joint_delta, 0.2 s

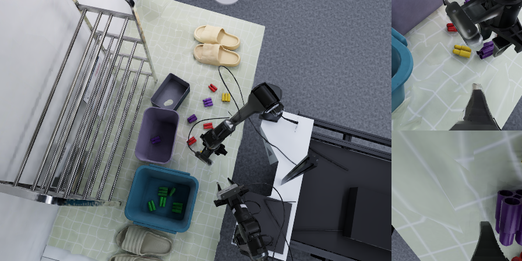R joints 48 109 -72 0 63 -18, 221 -52 39, -6 -10 -99, 93 -38 -1, 42. L joints -56 37 -23 10 24 -16, 146 112 178, 50 -64 -58, -77 -64 5, 43. Camera 239 219 1309, 6 -25 -97, -97 -26 0

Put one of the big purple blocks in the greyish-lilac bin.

R491525515509461491501 L500500500500500500501
